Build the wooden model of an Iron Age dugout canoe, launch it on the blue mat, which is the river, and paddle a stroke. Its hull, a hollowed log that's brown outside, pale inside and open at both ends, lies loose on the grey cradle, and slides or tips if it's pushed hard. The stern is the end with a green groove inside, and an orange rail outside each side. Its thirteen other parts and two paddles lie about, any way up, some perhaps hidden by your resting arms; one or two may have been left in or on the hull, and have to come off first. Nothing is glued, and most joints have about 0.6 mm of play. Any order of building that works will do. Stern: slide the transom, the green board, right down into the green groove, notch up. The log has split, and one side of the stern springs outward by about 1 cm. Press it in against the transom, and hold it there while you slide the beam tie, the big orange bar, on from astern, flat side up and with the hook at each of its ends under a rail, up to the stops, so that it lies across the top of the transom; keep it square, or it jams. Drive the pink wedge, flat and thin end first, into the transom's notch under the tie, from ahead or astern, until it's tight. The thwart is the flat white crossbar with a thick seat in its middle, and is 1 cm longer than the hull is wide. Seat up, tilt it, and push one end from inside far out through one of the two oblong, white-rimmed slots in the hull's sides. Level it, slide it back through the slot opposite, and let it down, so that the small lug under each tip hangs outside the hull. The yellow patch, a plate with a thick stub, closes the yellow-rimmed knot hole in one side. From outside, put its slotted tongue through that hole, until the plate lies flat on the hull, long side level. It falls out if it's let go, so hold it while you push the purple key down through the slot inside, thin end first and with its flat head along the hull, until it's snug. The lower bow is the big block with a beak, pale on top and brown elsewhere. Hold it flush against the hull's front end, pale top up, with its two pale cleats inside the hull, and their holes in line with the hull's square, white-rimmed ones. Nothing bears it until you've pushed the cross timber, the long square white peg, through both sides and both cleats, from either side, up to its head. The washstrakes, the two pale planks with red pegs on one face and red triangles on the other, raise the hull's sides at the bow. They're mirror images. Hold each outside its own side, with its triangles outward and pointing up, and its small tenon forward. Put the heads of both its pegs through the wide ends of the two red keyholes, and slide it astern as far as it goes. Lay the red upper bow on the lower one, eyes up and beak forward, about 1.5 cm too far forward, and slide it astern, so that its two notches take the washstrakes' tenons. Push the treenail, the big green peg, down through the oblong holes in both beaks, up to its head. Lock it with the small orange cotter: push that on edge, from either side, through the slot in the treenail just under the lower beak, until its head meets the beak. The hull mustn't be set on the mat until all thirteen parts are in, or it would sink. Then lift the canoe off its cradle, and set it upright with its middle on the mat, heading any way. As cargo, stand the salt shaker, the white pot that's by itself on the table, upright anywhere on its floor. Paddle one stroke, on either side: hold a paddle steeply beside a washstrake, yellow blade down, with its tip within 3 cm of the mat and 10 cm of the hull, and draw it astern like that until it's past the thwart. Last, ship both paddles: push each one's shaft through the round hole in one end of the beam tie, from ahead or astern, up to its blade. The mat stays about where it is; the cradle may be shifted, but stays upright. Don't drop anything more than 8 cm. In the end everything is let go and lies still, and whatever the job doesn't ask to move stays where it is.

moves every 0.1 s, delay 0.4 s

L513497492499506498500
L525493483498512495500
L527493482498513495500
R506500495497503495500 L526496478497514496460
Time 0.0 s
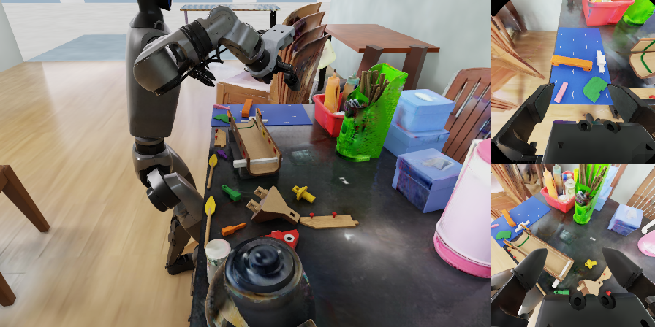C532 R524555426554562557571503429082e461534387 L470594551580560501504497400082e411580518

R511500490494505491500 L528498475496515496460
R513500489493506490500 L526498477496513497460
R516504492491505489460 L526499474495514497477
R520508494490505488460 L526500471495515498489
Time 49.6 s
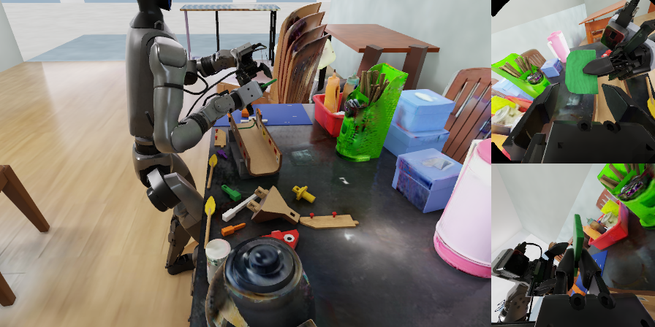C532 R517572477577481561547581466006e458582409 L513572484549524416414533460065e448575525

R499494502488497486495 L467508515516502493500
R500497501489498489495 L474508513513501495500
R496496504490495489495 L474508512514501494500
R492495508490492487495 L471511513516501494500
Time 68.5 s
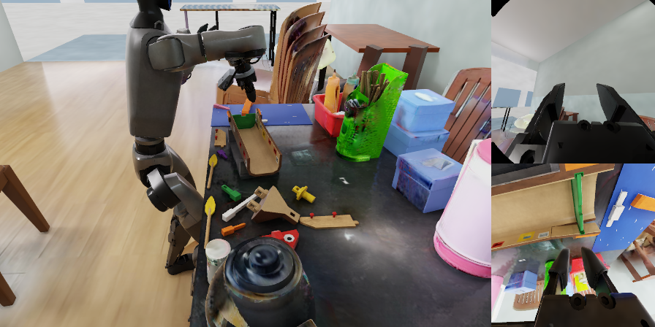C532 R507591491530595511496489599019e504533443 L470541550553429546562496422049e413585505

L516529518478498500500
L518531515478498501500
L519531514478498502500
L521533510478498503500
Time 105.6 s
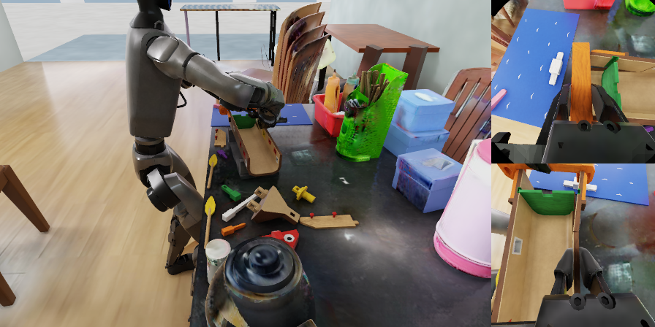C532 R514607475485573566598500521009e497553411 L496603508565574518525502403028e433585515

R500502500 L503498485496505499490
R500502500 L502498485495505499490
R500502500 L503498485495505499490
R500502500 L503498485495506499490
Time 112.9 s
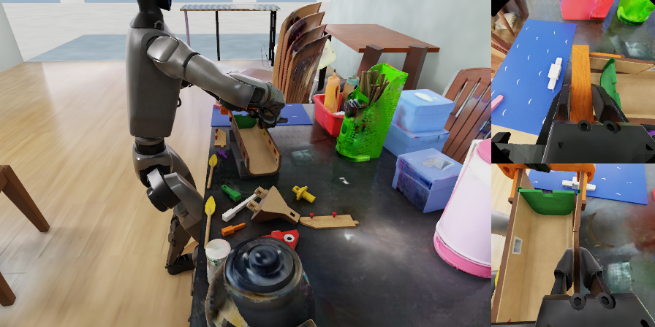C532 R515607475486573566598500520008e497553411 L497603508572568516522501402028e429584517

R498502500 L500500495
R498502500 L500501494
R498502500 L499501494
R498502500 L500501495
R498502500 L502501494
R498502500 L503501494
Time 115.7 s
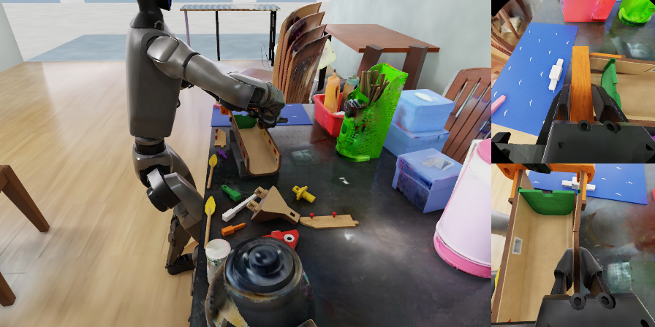C532 R515607475486573567598500520008e497553411 L498603508572566519523503403028e429584517

R498502500 L502499484495505499490
R498502500 L502499484495505499490
R498502501 L502499484495505499490
R498502500 L502499484495505499490
R498502500 L502498487495504497490
R498502501 L503496491496504496490
R498502500 L503496491496504496490
R498502500 L504498492497504497490
R498502500 L505499492497503497490
R498502501 L506499491497503498490
R498502501 L507498492497503499490
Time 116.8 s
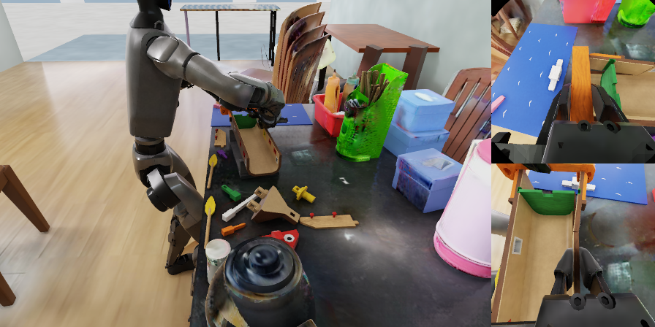C532 R515607475486573567598500520008e497553411 L498603508574565519523502403028e428584517

R498502500 L505497491496503499490
R497502500 L503495489496503499490
R497502500 L501495488496504498490
R497502500 L500496487496504498490
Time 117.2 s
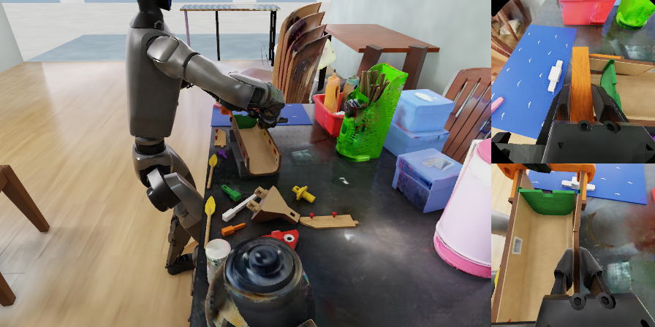C532 R515607475487573567598500519008e497553411 L498603508575564518522502403028e428584517

R497502501 L500497486496505498490
R497502501 L501499486496504498490
R497502500 L503500485496505498490
R497502500 L505500485495505498490
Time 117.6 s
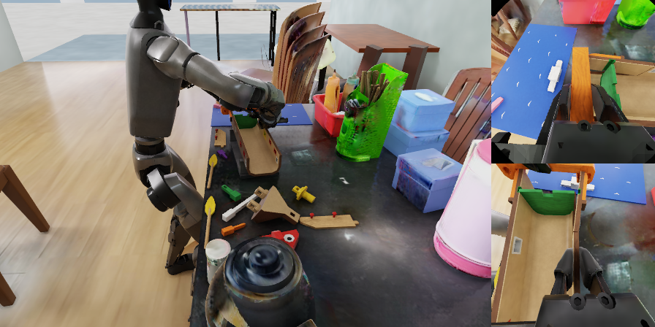C532 R515607475487573567598500519009e497553411 L498603508574565518522502403028e428584517

R497502501 L504498484495505499490
R497502500 L504496484495505499490
R497502500 L503496484495505499490
R497502501 L501495484495505499490
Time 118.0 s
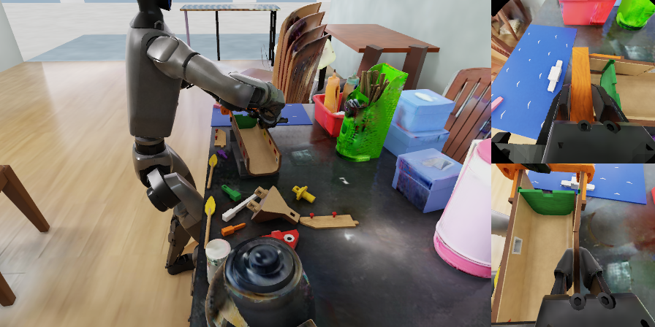C532 R515607475487573567598500519008e497553411 L498603508575564518523501403028e428584517

R497502501 L500496484495505499490
R497502500 L499498483495506499490
R497502500 L501499483495506498490
R497502501 L503500483495506498490
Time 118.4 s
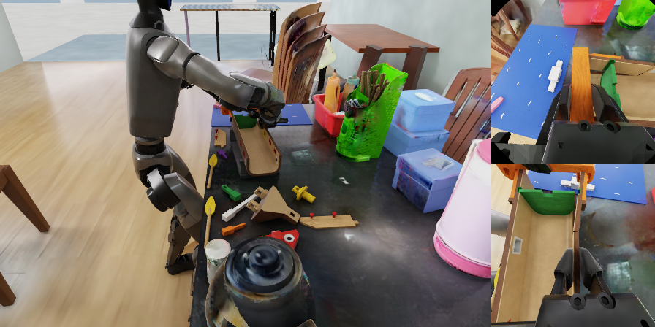C532 R515607475487573567598500519008e497553411 L498603508574564519523502403028e428584517

R497502500 L505499483495506498490
R497502500 L505498483495506499490
R497502500 L503497482495506500490
R497502501 L502496482495506500490
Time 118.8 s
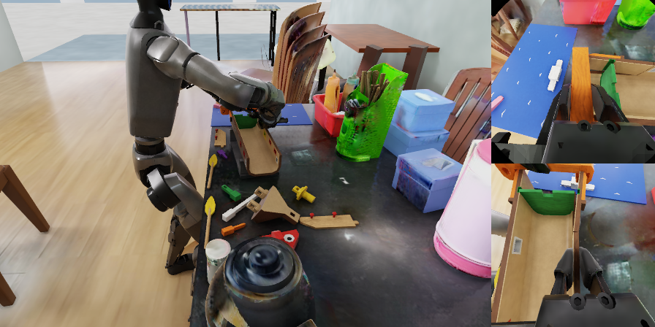C532 R515607475487573567598500519008e497553411 L498603508574564519523501403028e428584517

R497502501 L501496482495506499490
R497502500 L499497481495506499490
R497502500 L499498481495506498490
R497502500 L500500481495506498490
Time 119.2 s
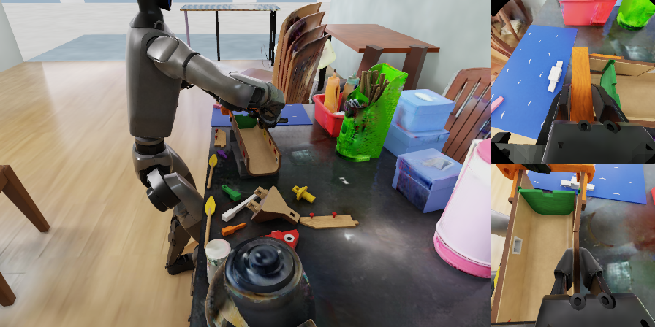C532 R515607475487573567598500519009e497553411 L498603508574564519523502403028e428584517

R497502501 L503500481495506498490
R497502501 L505500481495507499490
R497502500 L504499480494507500490
R497502500 L504497480494507500490
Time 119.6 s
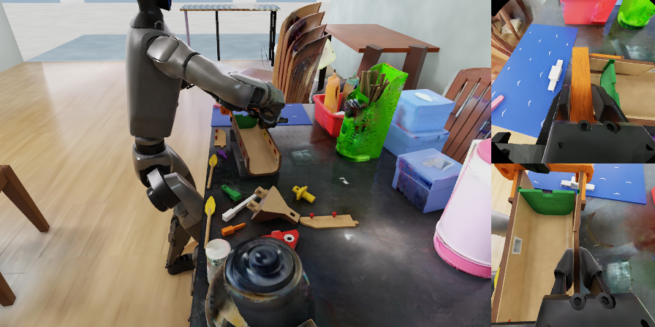C532 R515607475487573567598500519009e497553411 L498603507574564520524502403028e428585516

R497502501 L502498479494507500490
R497502501 L501498478494507499490
R497502500 L501498481495506499490
R497502500 L501498484495506499490
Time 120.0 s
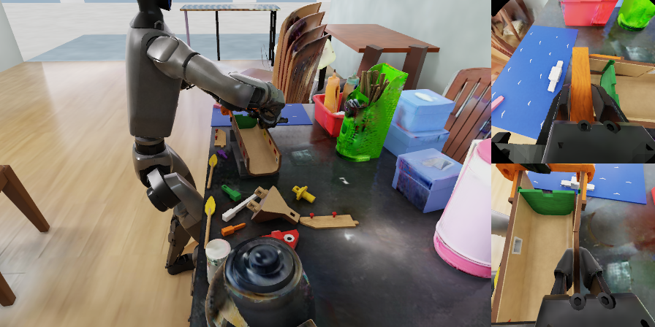C532 R515607475487573567598500519008e497553411 L498603507575563521525503403028e428585516

R497502501 L501498484495506499490
R497502501 L501498483495506499490
R497502500 L501498483495506499490
R497502500 L501498483495506499490
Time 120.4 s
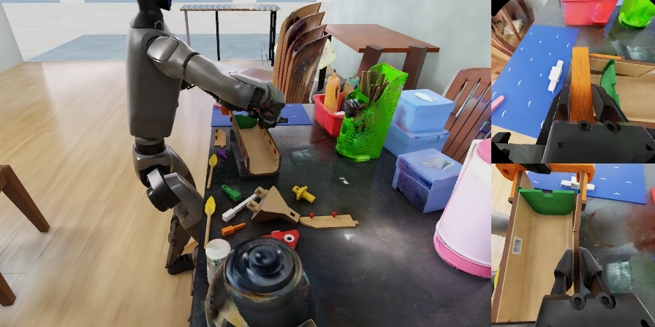C532 R515607475487573567598500519009e497553411 L498603507574564521525503403028e428585516

R497502501 L501498483495506499490
R497502501 L501498483495506499490
R497502500 L501498483495506499490
R497502501 L501498483495506499490
R497502501 L500498491496504499490
R497502500 L500498499497503499490
R497502500 L499497506499502500490
R497502501 L499497511500500500490
R497502500 L503497511500502499490
R497502500 L507497508499507497490
R497502501 L510498504498510497490
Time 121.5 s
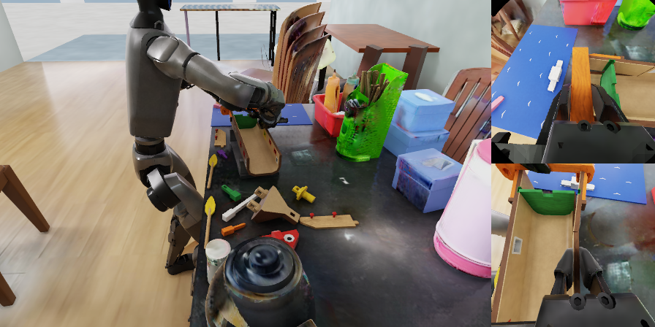C532 R515607475487573567598500519008e497553411 L498603508574564519523502403028e428584517

R497502500 L512497504498511496490
R497502500 L513497504497511496490
R497502501 L513497505498511496490
R497502501 L510496502498507497490
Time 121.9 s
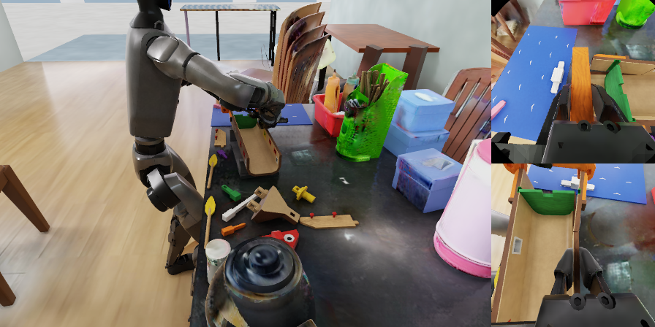C532 R515607475487573567598500519008e497553411 L498603511575564514518501402028e427582521

R497502500 L506496499499503498490
R497502501 L504497495
R497502501 L504497493
R497502500 L503497493
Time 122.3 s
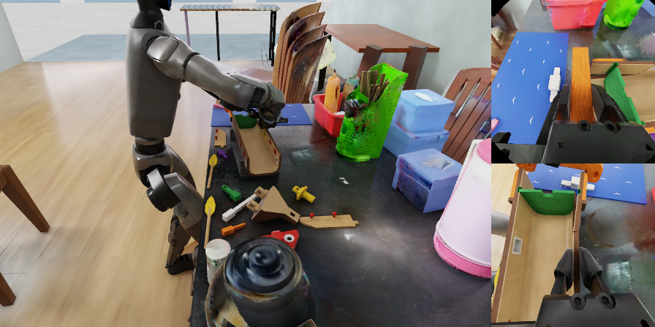C532 R515607475487573567598500519008e497553411 L502603512578562502505498400028e427579526

R497502500 L503498494
R497502501 L503498493
R497502501 L503497491
R497502500 L502498490
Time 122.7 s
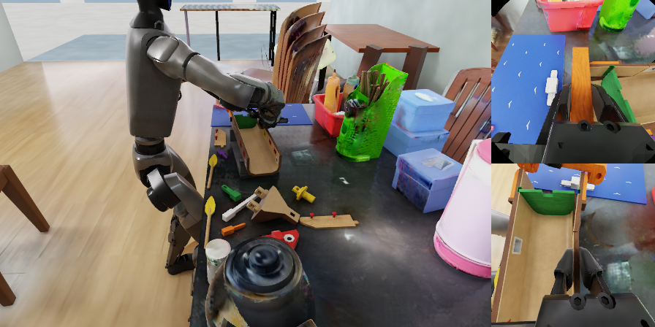C532 R515607475487573567598500519008e497553411 L503603510579562500503496400028e428579526

R497502501 L502498492
R497502501 L501498494
R497502500 L501498496
R497502500 L501498498
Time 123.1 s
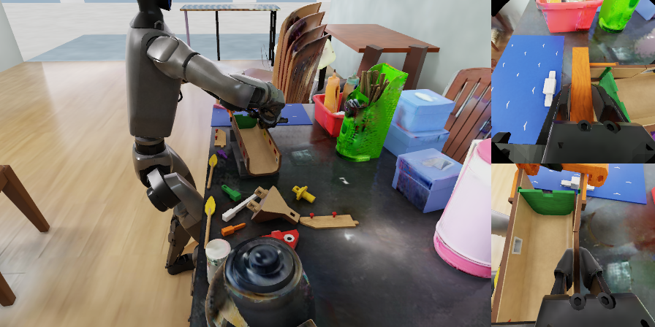C532 R515607475487573567598500519008e497553411 L503603508579561501503497400028e429580525

R497502501 L501498499
R497502501 L501498498
R497502501 L501498499
R497502500 L501498499
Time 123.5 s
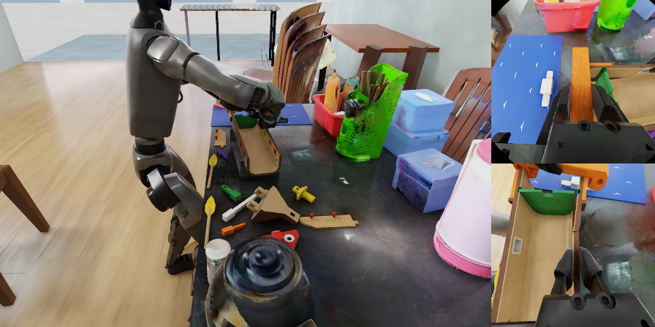C532 R515607475487573567598500519008e497553411 L504603507579561500503497400028e430581524

R497502501 L501498499
R497502501 L501498499
R497502500 L501498499
R497502501 L501498499
R497502501 L501498499
R497502500 L501498499
R497502501 L501498499
R497502501
R497502500
R497502500
R497502501
R497502501 L498501501501499500490
R497502500 L496502503502499500490
R497502500 L494502502
R497502501 L494502502
R497502501 L495501501
R497502500 L495501501
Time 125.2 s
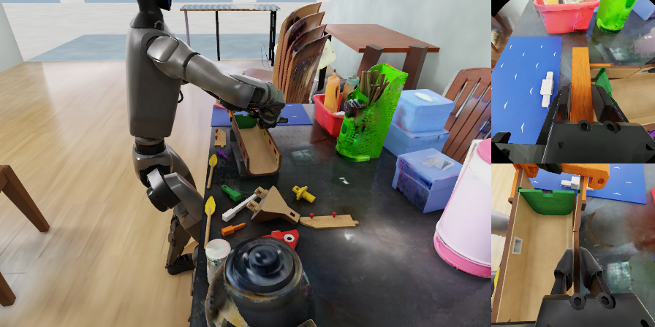C532 R515607475487573567598500519008e497553411 L504602507579561501503497400028e430581524

R497502500 L494501500
R497502501 L494501500
R497502501 L494501500
R497502500 L494501500
